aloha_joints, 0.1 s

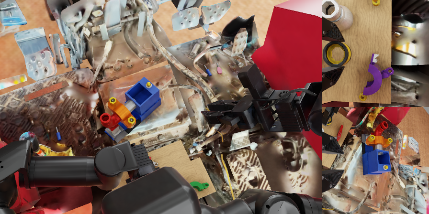R joints 67 -61 -94 -144 -117 62 -3, 312 -273 340, 54 47 -70, 46 -86 -22, 29. L joints 95 159 71 -125 -16 17 -78, 235 -30 103, -1 2 -100, 1 100 2, 47. Camera 7 4 1167, 41 -16 -90, -38 -93 0
[1.653, 2.781, 1.232, -2.179, -0.279, 0.300, -1.354, 0.46, 1.174, -1.072, -1.641, -2.506, -2.047, 1.090, -0.058, 0.29]

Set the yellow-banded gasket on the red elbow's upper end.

[1.572, 2.771, 1.305, -2.203, -0.221, 0.247, -1.423, 0.03, 1.174, -1.072, -1.641, -2.506, -2.047, 1.090, -0.058, 0.28]
